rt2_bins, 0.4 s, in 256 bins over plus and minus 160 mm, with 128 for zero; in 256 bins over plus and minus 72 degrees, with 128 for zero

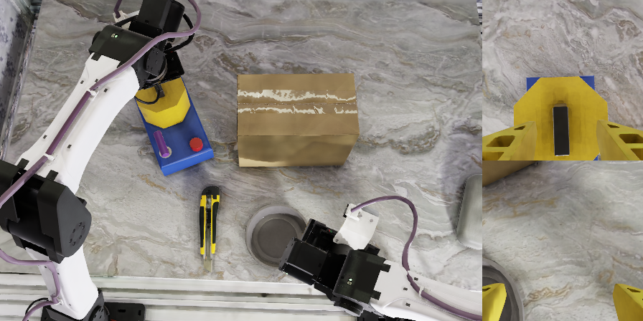R 166 -163 70, 58 -12 -81, -36 -93 -12, 77. L 455 198 187, 45 17 -87, 40 -92 3, 41. Camera -3 -5 935, 35 3 -94, 4 -100 -2

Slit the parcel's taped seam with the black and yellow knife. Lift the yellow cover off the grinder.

0 115 166 129 131 134 122 46 128 128 129 128 128 128 143
